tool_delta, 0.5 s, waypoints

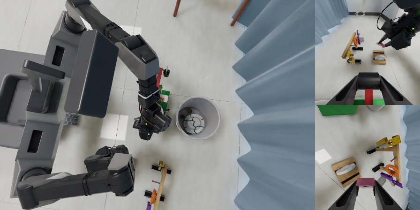R -167 856 -173, 31 86 -41, 71 -50 -50, 26. L -59 796 -23, -14 77 -62, -98 0 22, 36. Camera 1080, 0 99 16, 100 0 0

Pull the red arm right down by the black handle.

R481521530508503542474 L498500503500500500464
